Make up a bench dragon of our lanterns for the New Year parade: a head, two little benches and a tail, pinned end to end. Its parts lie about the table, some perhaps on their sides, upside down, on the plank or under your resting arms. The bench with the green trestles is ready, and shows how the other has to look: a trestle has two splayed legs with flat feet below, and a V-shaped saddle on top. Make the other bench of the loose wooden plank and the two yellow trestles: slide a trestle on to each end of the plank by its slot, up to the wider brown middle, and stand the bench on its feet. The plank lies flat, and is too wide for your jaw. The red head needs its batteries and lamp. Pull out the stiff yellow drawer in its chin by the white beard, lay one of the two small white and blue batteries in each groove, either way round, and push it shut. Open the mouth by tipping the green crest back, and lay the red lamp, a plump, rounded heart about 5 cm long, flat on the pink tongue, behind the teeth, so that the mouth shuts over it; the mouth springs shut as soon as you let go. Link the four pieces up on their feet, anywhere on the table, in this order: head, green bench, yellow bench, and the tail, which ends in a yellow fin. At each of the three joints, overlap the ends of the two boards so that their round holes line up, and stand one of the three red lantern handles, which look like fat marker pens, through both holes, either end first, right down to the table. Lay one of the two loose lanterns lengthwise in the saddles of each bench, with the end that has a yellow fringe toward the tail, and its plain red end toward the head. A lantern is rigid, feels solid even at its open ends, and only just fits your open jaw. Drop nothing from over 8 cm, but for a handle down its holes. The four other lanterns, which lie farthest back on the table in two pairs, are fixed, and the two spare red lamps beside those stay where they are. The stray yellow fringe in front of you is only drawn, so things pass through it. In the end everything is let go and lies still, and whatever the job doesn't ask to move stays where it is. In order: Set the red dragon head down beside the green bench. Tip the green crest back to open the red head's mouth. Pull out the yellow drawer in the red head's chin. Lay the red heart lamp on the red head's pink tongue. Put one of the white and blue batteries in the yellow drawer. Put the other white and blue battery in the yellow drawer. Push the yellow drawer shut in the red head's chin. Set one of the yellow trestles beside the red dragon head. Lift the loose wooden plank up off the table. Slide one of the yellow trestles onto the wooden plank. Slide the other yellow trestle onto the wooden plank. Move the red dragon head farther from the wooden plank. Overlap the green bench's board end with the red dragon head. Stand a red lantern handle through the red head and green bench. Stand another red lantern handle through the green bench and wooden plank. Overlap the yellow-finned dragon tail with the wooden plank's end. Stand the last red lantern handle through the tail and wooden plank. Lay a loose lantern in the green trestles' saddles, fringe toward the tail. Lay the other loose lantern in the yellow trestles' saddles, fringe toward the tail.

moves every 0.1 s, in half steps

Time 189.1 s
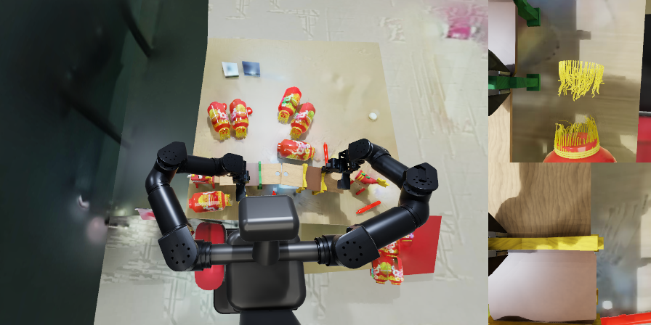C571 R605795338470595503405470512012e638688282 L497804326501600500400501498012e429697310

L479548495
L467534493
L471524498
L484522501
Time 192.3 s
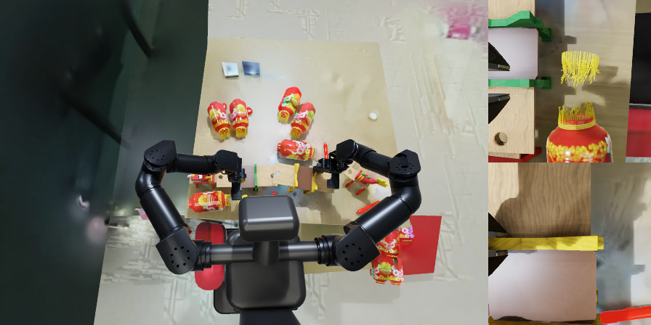C571 R596802340470595503406470513012e631686292 L492792326500600500400500498024e422690308

R501498504
R501498504
R501498504
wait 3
R492508501499500494490
R482516503498500486490
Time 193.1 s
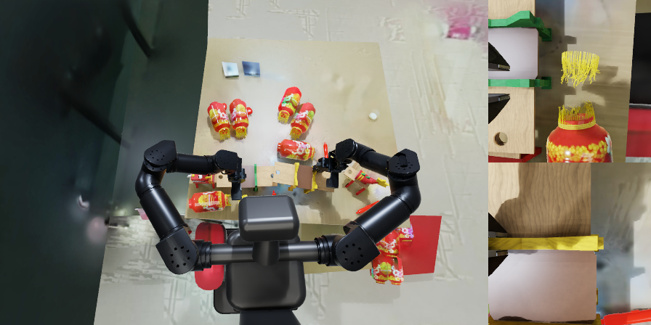C571 R596803342473596504405473514012e630685293 L492792326500600500400500498024e422690308

R481514497496498490490
R479514495497498492490
R481518497496500486490
R481516497496498490490
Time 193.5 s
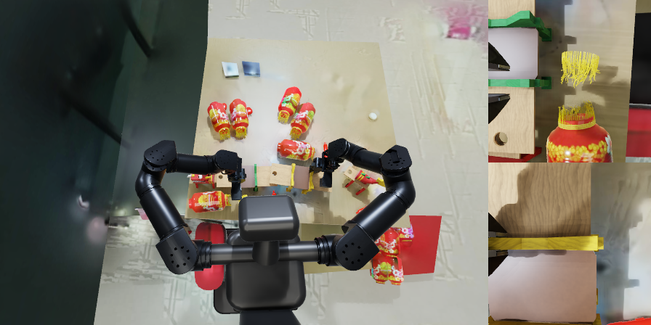C571 R592805342481598502403481515012e627686297 L492792326500600500400500498024e422690308

R485518496499498496490
R491522497499500496490
R495520495
R497514496
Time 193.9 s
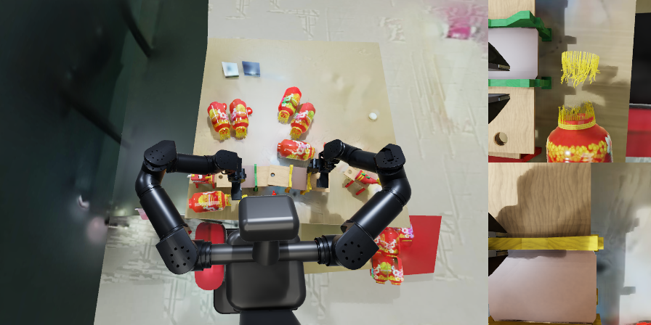C571 R591809342483599502402483514012e625688299 L492792326500600500400500498024e422690308

R500510498
R500508498
R500506498499500496490
R498502498498500490490
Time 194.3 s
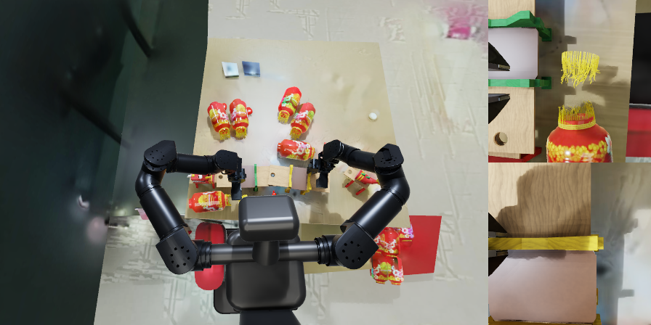C571 R591810342485599502402485515012e624689299 L492792326500600500400500498024e422690308

R495500497498500488490
R497500496498498488490
R497500496496498488490
R498500498496498488490
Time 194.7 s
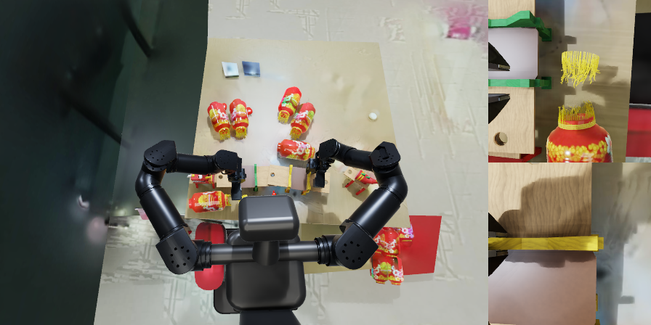C571 R591810342494600500401494515012e622688301 L492792326500600500400500498024e422690308

R498500498498500490490
R500500498498500490490
R499500496499498494490
hold
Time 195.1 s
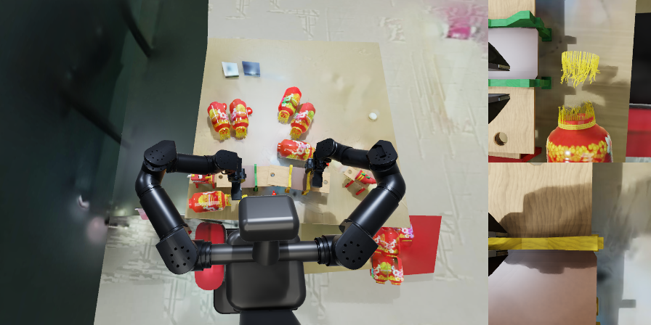C571 R590810342499600499401499515012e621688302 L492792326500600500400500498024e422690308

R502500498
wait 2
R502504498
R500504498
R500506498
R500506498
R502504498
R500502498500500500514
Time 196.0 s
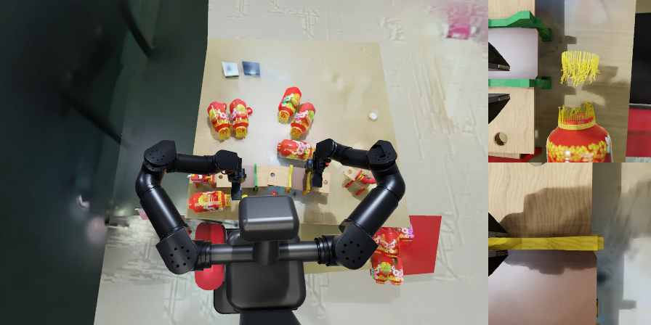C571 R590810342499600499401499514012e621688303 L492792326500600500400500498024e422690308

R500502498500500500514
R500502498500500500511
hold
hold
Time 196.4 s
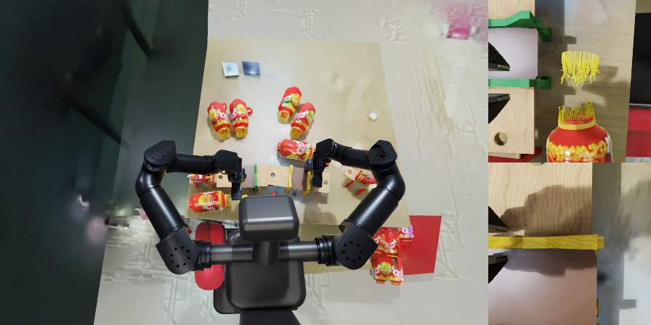C571 R590810342499600499401499514024e621688302 L492792326500600500400500498024e422690308

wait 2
R500480500
R500458502
R501440506
R501434506
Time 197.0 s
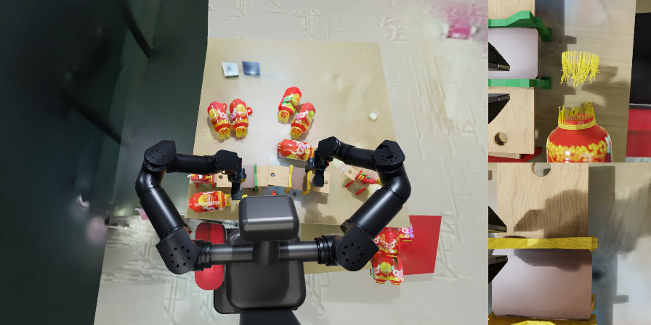C571 R590802341500600499401500514024e624684300 L492792326500600500400500498024e422690308

R501424506
R499416506
R499446508
R499480508
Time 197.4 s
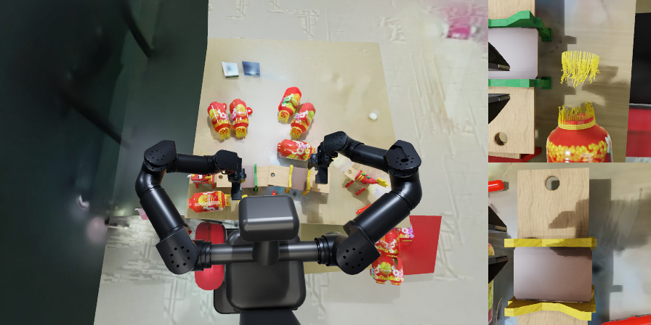C571 R590791342499600499401499514024e627678296 L492792326500600500400500498024e422690307

R500496502
hold
L481492497500498502500e489488496
L439470487501492506500e458462476
L398444472501484508500e421436450
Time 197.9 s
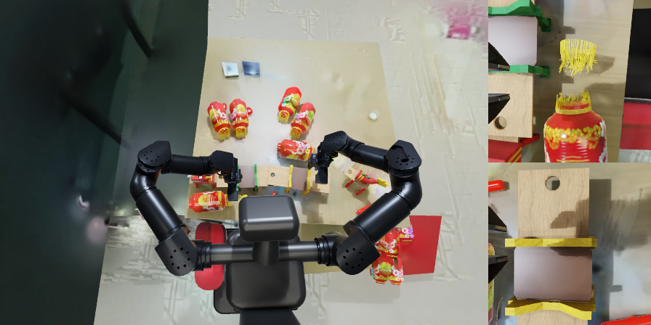C571 R590790342499600499401499514024e627678296 L484788323498600500400498494024e416685304

L387428451503480504500e403426422
L408424434502478498500e404434408
L444434430499480494500e423454411
L474456451499488494500e452476439
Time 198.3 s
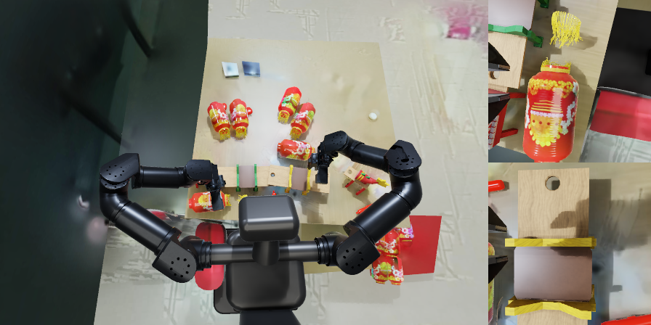C571 R590790342499600499401499514024e627678296 L468776312499600499402498481024e400675289

L493480479501494496500e481490473
L497494496
hold
hold
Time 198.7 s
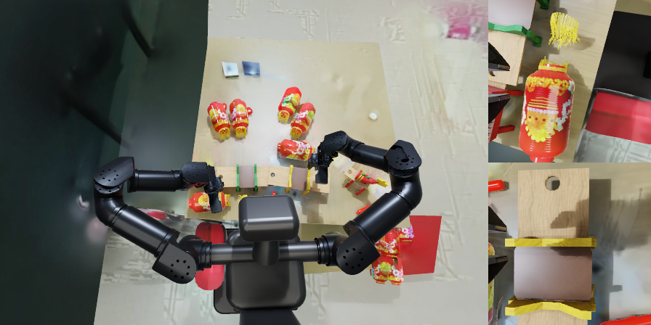C571 R590790342499600499401499514024e628678296 L467774309500600500402500478024e398673286

hold
R500470500500500500516
R500440500500500500516
R497454507502500500511
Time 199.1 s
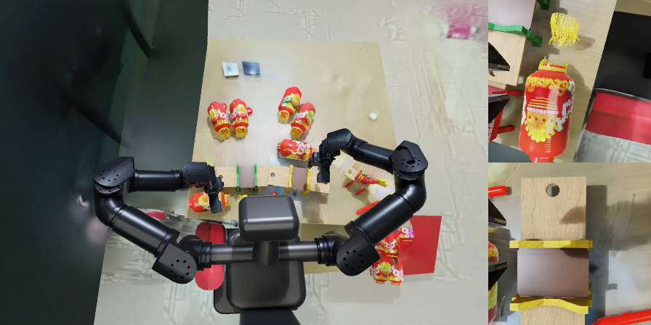C571 R591784341500600499401500514039e629676294 L467774309500600500402500478024e398673285

R497482507
hold
hold
hold
R506510509502502502500e498504502
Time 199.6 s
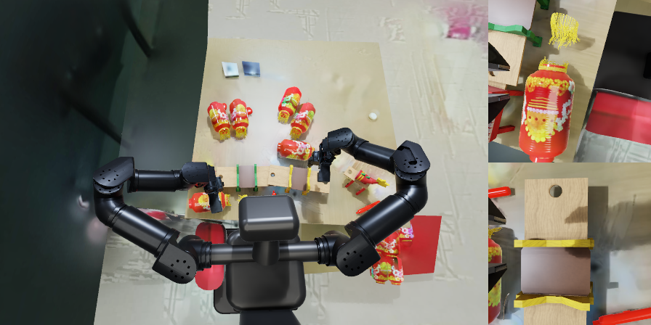C571 R591783342499600500401500514040e629675294 L467774309500600500402500478024e398673285

R525532528508502501500e497516505
R552564546514504500500e495534509
R572588555518502499500e494548511
R589602553520498497500e492556511
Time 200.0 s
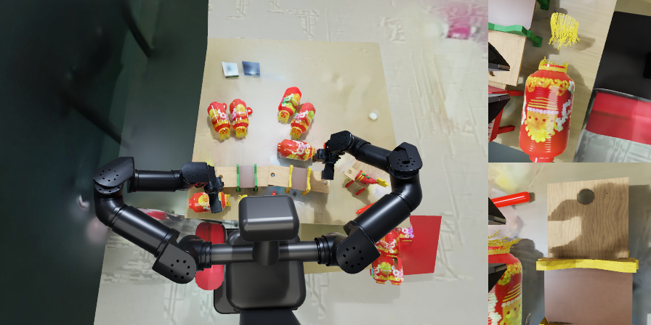C571 R600793352499599510401497515040e629680295 L467774309500600500402500478024e398673285

R596604541519494495500e491562508
R595598525515490496500e492562503
R584586509512486496500e492556501
R568568497507486495500e494546499
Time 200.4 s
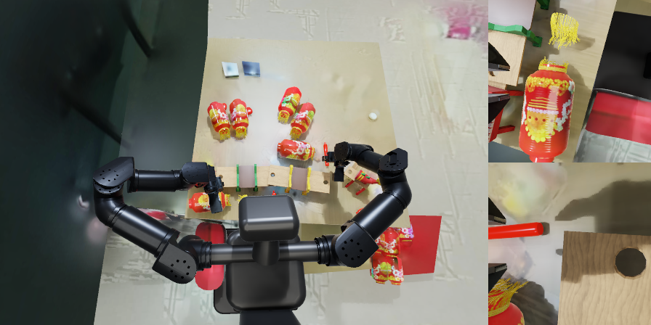C571 R621812360500597525400499505040e627692296 L467774309500600500402500478024e398673285

R541544491501492496500e496530499
R513520494e496514501
R498506498
R496502501
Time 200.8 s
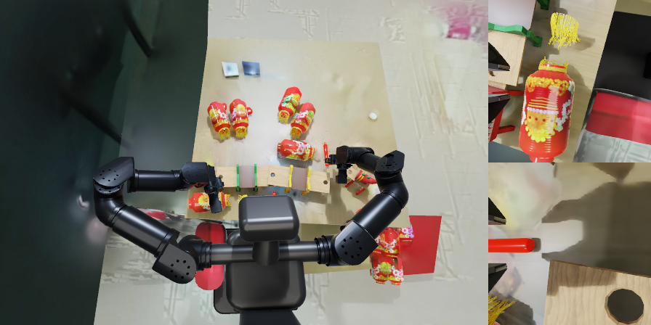C571 R624816359501597525400500503040e627695296 L467774309500600500402500478024e398673285

hold
R496502501
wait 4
R500512502
R499524506
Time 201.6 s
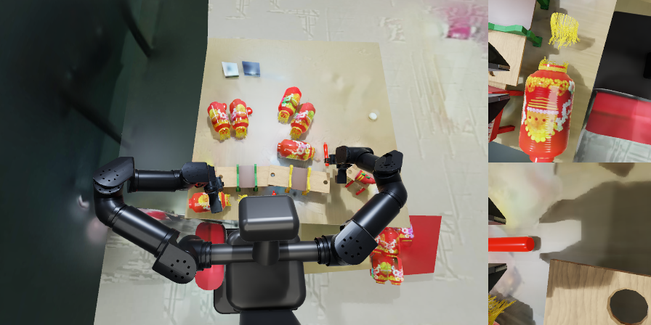C571 R624818360501597525400500503040e626696297 L467774309500600500402500478024e398673285

R499530504
R498532502
R500522500
R500520500
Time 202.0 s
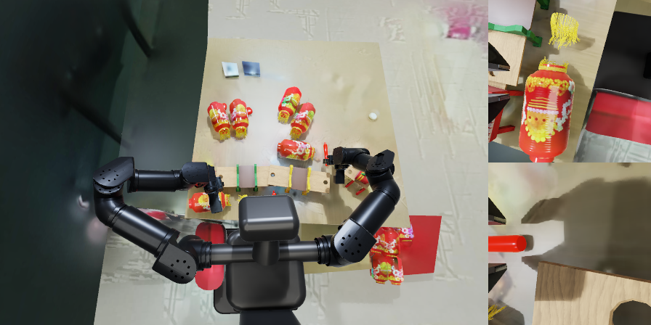C571 R624823361501597525400500503040e622701299 L467774309500600500402500478024e398673285

R501524506
R499530506
R500522502
R500516500
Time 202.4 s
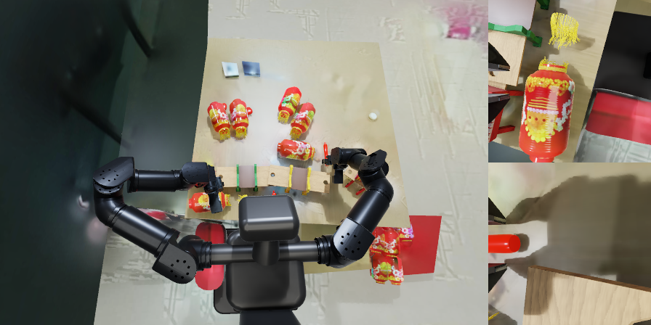C571 R624827362501597525400500503040e619704300 L467774309500600500402500478024e398673285

R500514502
R498510500
R500504498
R500500500500500500460
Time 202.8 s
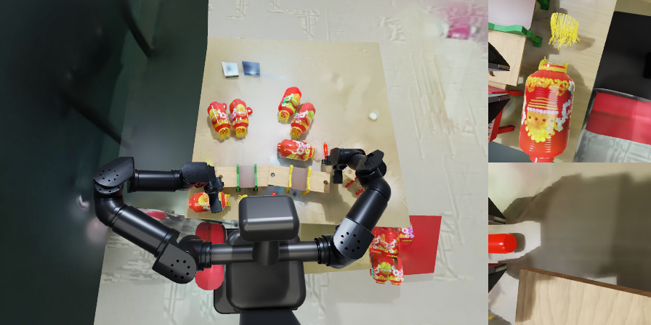C571 R624829362501597525400500503034e618706301 L467774309500600500402500478024e398673285

R500500500500500500460
R500500500500500500472
R500500500500500500481
R500500500500500500481
R500500500500500500481
R500466500
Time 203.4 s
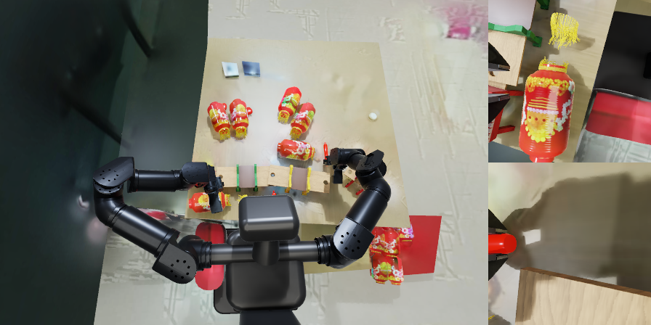C571 R624828362501597525400500503019e619704300 L467774309500600500402500478024e398673285

R500432500
R505398507
R504384510
R504380512
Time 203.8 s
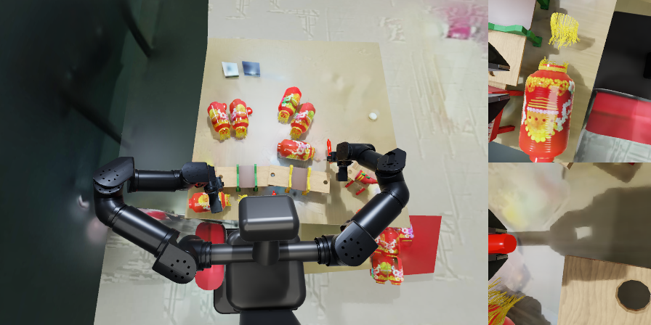C571 R624810361501597524400500503019e627692296 L467774309500600500402500478024e398673285

R502380512
R502380510
R502380510
R500424510
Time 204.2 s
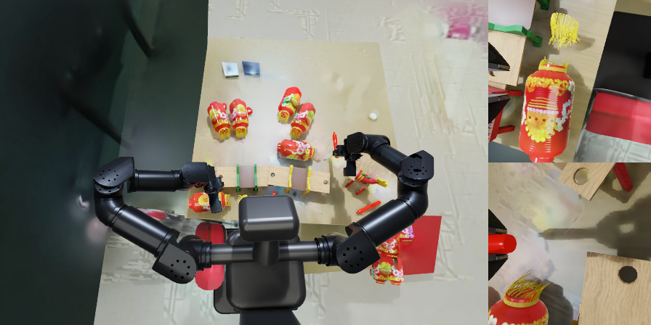C571 R624788361501597524400500503019e634681289 L467774309500600500402500478024e398673285

R500468510
R500496500
hold
hold
R490498504500500502490e498500502
